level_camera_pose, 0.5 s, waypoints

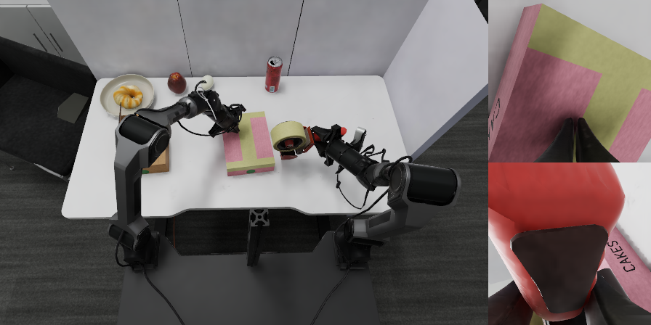R 227 770 494, -54 30 79, 5 94 -33, 31. L -24 861 573, 39 91 16, 77 -42 49, 0. Camera 934, 1 89 46, 100 -1 0
R557692374446530579505594467031 L494715393539591516577458549000

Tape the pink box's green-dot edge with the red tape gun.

R558693373448531579504594466000 L493718392538592513578461550000
